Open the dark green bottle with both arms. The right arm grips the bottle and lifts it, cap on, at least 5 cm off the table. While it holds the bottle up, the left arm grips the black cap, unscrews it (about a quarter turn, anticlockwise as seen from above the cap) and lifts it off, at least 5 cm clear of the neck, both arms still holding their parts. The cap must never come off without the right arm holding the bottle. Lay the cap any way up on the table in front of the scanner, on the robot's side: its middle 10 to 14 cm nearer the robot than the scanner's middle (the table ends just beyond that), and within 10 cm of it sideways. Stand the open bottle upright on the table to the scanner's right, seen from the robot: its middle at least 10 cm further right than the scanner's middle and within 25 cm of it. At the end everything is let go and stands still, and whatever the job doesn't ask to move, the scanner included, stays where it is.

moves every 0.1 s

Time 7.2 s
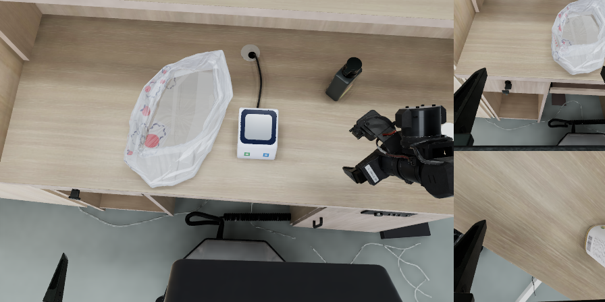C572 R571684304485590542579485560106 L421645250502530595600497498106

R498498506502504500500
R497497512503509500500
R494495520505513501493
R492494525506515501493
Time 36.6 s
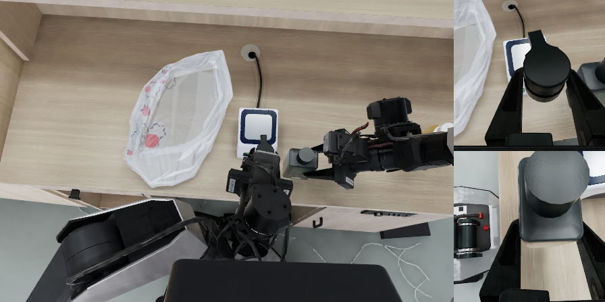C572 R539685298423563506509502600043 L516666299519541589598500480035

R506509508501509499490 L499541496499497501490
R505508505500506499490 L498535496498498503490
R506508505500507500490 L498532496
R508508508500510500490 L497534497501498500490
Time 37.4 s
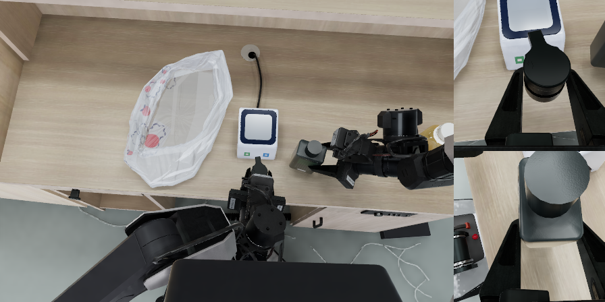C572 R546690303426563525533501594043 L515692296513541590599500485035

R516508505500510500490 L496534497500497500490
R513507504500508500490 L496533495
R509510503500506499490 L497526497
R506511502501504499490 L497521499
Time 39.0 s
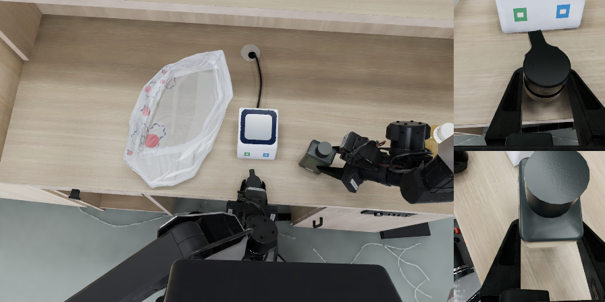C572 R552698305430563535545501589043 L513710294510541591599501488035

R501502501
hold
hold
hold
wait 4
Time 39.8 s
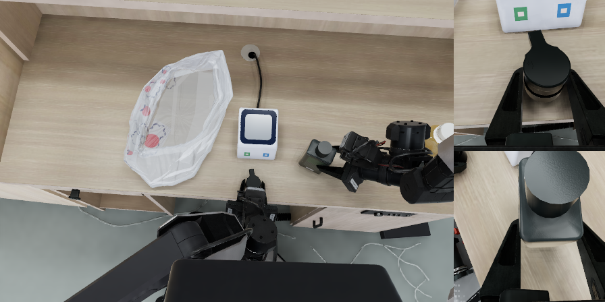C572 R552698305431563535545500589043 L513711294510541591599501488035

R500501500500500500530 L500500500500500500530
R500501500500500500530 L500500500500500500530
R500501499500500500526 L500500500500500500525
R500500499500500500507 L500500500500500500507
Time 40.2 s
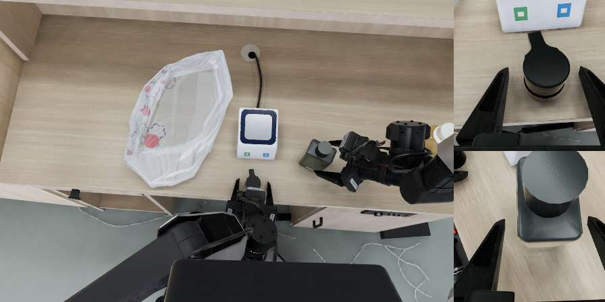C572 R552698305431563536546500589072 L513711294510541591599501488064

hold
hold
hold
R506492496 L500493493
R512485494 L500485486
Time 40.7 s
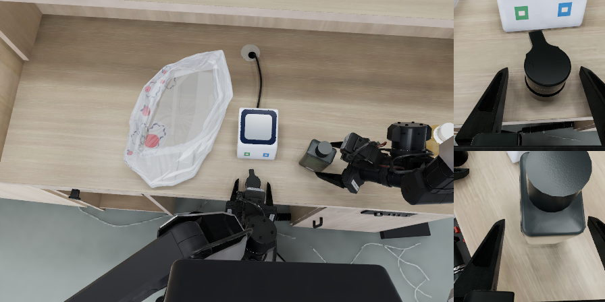C572 R554697304431563535546501589072 L513710293510541591599502488064

R519472493 L500474478
R522464493 L501463476
R520461494 L500462478
R516463495 L499466481
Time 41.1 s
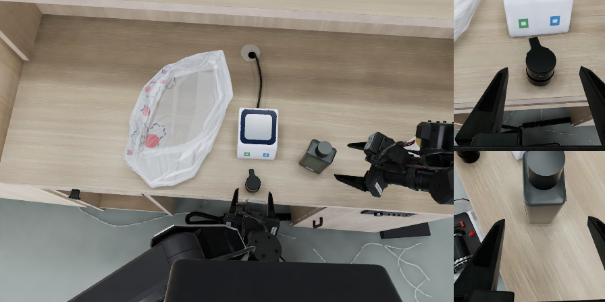C572 R560688301431564534546502589072 L512700286510540591599501488064

R508476498 L499481489
R503488501 L499492495
R500496501 L499498498
R500498500 L498500498
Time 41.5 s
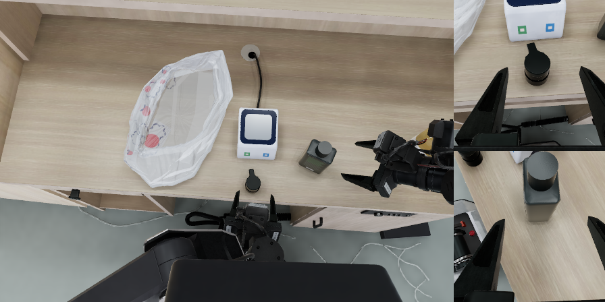C572 R562682300431563535546501589072 L513694283511540591599500487064

R500498500 L498500499
R500498500 L498500499
R500498501
R500498501
R500498501
R500498501
R500498501
hold
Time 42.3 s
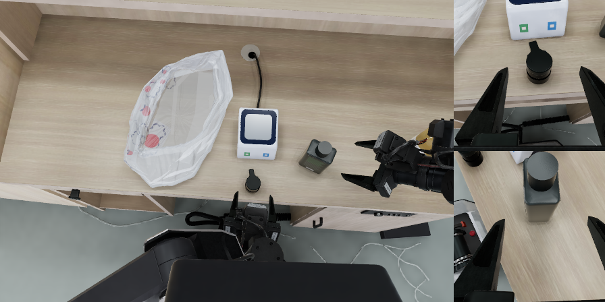C572 R562682300431563535546501589072 L512695283511541591599501488064

hold
hold
hold
hold
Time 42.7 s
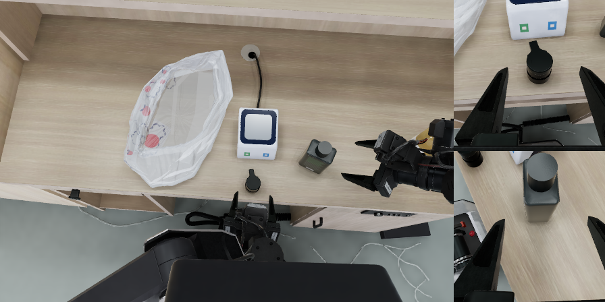C572 R562682300431563535546500589072 L512695283511541591599501488064

hold
hold
hold
hold
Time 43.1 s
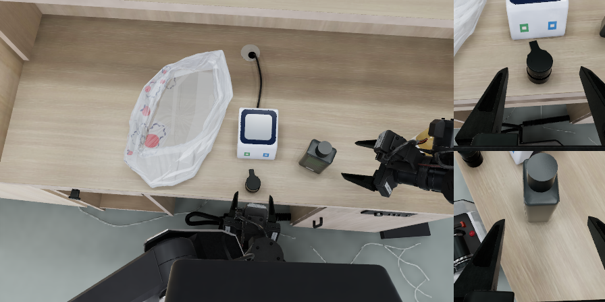C572 R562682300431563535546500589072 L512695283511541591599501488064

hold
hold
hold
hold
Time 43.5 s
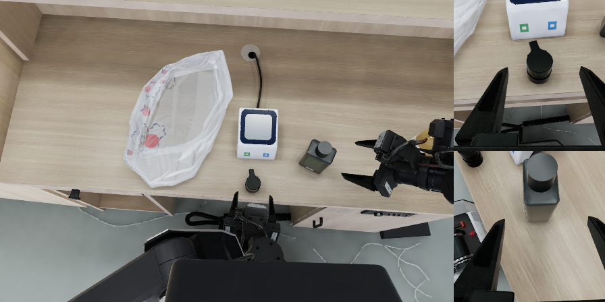C572 R562682300431563535546500589072 L512695283511541591599501488064

done
